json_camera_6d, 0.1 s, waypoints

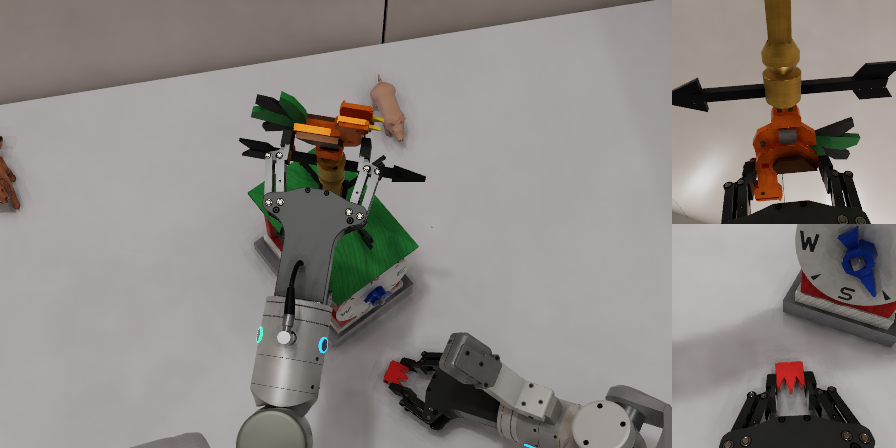R 82 183 1064, -77 -15 62, 43 -83 34, 25. L -8 -68 785, 16 -97 18, -99 -15 8, 61. Camera 1065, 0 -39 -92
{"right": {"position": [0.082, 0.183, 1.064], "rotation": [-0.465, -0.530, -0.709, 0.434, -0.835, 0.339], "gripper": 0.025}, "left": {"position": [-0.008, -0.068, 0.785], "rotation": [0.051, 0.192, 0.980, -0.985, -0.150, 0.080], "gripper": 0.061}}

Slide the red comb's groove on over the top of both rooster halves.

{"right": {"position": [0.096, 0.173, 1.024], "rotation": [-0.471, -0.531, -0.704, 0.425, -0.836, 0.347], "gripper": 0.009}, "left": {"position": [-0.008, -0.067, 0.785], "rotation": [0.048, 0.190, 0.981, -0.986, -0.149, 0.077], "gripper": 0.046}}
